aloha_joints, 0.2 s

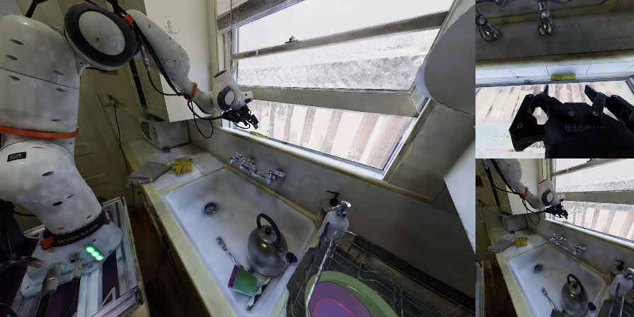R joints 6 21 -3 -102 -12 162 17, 791 52 328, 61 -3 -79, 5 100 0, 87. Camera 176 -539 556, 57 67 -47, 76 -65 1
[0.109, 0.374, -0.046, -1.780, -0.216, 2.830, 0.292, 0.99]

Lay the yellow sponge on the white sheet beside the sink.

[0.172, 0.447, -0.128, -1.753, -0.284, 2.895, 0.420, 0.99]
